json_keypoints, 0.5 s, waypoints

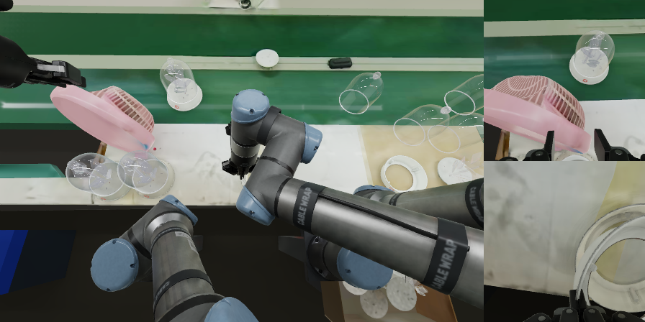R 253 -3 114, -21 5 -98, 13 -99 -7, 3. L 376 361 413, 48 -2 -88, -2 -100 1, 40. Camera 77 2 758, 33 -1 -94, 0 -100 1
{"right": {"points": [277.8, -8.2, 231.2, 251.1, 8.8, 114.8, 254.0, -13.9, 113.1]}, "left": {"points": [318.8, 363.9, 518.8, 375.2, 331.0, 413.6, 376.5, 391.5, 412.8]}}

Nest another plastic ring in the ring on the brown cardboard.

{"right": {"points": [279.1, -9.7, 282.2, 252.7, 6.2, 165.8, 255.1, -13.9, 164.3]}, "left": {"points": [318.8, 363.9, 518.8, 375.2, 331.3, 413.7, 376.5, 391.2, 412.9]}}
